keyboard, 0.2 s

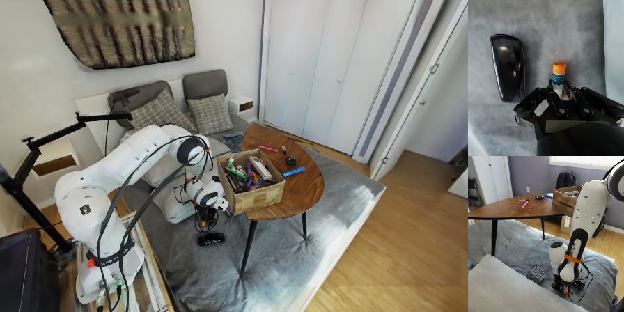R -155 1026 727, -20 98 -9, -44 0 90, 28. Camera 575, 0 58 82, 100 0 0

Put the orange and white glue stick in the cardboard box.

> r8 x27
